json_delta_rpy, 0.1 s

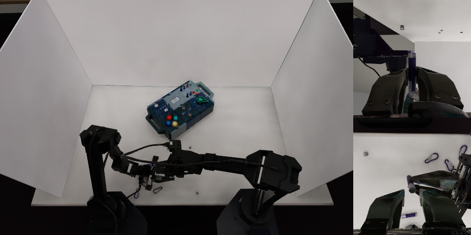R 139 31 155, 0 12 -99, 2 99 12, 22. L 142 42 107, -18 -95 -26, 98 -18 -2, 12. Camera -127 5 1078, 51 0 -86, -3 -100 -2

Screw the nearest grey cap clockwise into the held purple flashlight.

{"right": {"position": {"x": -4.0, "y": -9.0, "z": -4.7}, "rotation": {"roll": -0.3, "pitch": 0.0, "yaw": -2.3}, "grip": 0.39}, "left": {"grip": 0.00}}
